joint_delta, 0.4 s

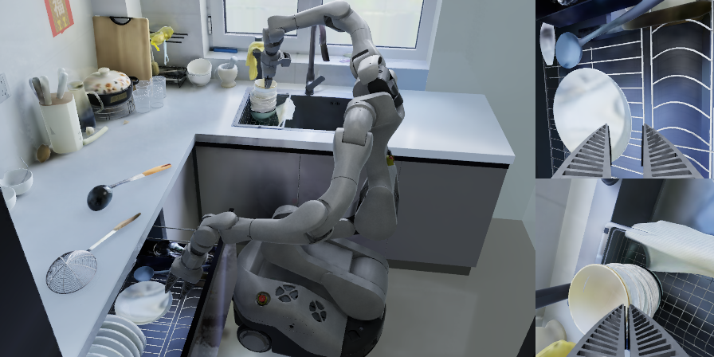R joints 76 -58 -160 -90 -109 66 -18, 370 -609 100, 20 -39 -90, -43 79 -44, 2. L joints 69 68 17 -91 20 13 -50, 386 502 -187, 42 4 -90, -90 -9 -43, 41. Base. Camera -247 1573 1109, 22 -79 -56, -96 -27 0

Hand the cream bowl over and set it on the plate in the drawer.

R509504497499496502481498 L501501496496499505494501 B500500500
